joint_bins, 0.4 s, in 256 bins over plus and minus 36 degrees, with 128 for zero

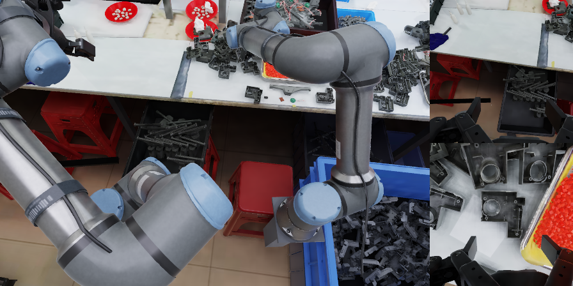R joints -73 -128 -80 -62 90 2, 715 -223 70, 1 0 -100, 25 -97 0, 88. L joints -46 -54 -110 -84 71 40, 376 364 440, 49 1 -87, -1 -100 -1, 88. Camera -187 -14 943, 48 0 -88, -3 -100 -1

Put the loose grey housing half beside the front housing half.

128 126 128 129 128 128 255 128 128 128 128 128 128 255
